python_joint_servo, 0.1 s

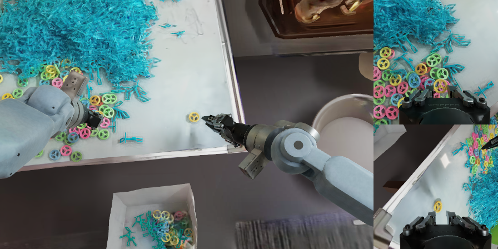R joints -21 40 -28 106 -34 -2 -36, 532 -57 45, 54 53 -65, 46 46 76, 21. L joints 115 65 -45 -90 -123 19 8, 575 223 54, 29 -17 -94, -59 -81 -4, 27. Camera 134 39 1158, 33 -4 -94, -11 -99 0
right.servo_j([-0.371, 0.692, -0.491, 1.855, -0.594, -0.043, -0.622])
right.gripper.move(0.021)
left.servo_j([2.006, 1.141, -0.780, -1.564, -2.147, 0.334, 0.133])
left.gripper.move(0.027)

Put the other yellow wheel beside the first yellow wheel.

right.gripper.move(0.022)
left.servo_j([2.079, 1.256, -0.902, -1.506, -2.093, 0.364, 0.169])
left.gripper.move(0.016)
